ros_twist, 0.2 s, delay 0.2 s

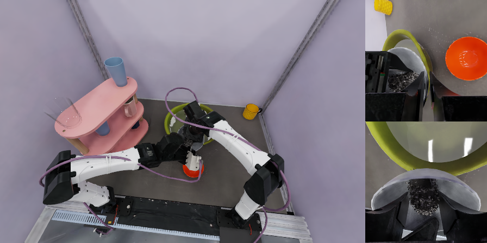R 309 -42 188, 42 21 -88, -4 -97 -25, 51. L 236 -60 190, 35 -77 -53, -76 10 -64, 7. Camera -87 -35 827, 62 4 -79, 9 -100 2

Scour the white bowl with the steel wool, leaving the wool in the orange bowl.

right_twist: {linear: {x: 0.000, y: 0.000, z: 0.002}, angular: {x: -0.01, y: -0.01, z: 0.00}}
right_gripper: {position: 0.000}
left_twist: {linear: {x: 0.000, y: 0.000, z: 0.000}, angular: {x: 0.00, y: 0.00, z: 0.00}}
left_gripper: {position: 0.000}
